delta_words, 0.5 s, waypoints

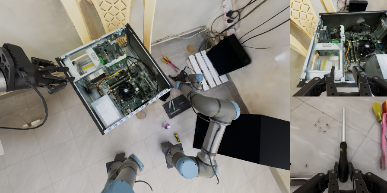R 471 1149 395, -44 86 25, 50 0 87, 27. L -259 456 157, 53 77 37, 57 0 -82, 44. Camera 1180, 12 98 15, 99 -12 0

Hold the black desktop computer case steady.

R right 1 down 6 tipaway 0 close 22 L right 0 tipaway 0 close 1
